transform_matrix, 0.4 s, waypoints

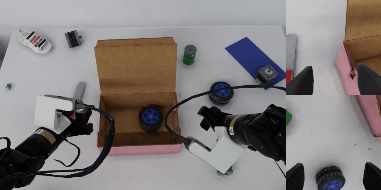R 242 -163 127, 39 13 -91, 47 82 32, 56. L 289 178 120, 78 -31 -54, -24 -95 19, 43. Camera 5 1 706, 49 2 -87, 1 -100 -2
right matrix: -0.789 0.472 0.394 0.242 0.555 0.822 0.126 -0.163 -0.264 0.318 -0.911 0.127; gripper: 0.056
left matrix: 0.574 -0.243 0.782 0.289 0.014 -0.952 -0.307 0.178 0.819 0.187 -0.542 0.120; gripper: 0.043

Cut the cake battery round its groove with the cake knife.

right matrix: -0.842 0.135 0.523 0.181 0.169 0.985 0.019 -0.182 -0.512 0.104 -0.852 0.095; gripper: 0.057
left matrix: 0.551 -0.170 0.817 0.320 -0.088 -0.985 -0.146 0.239 0.830 0.009 -0.558 0.066; gripper: 0.042
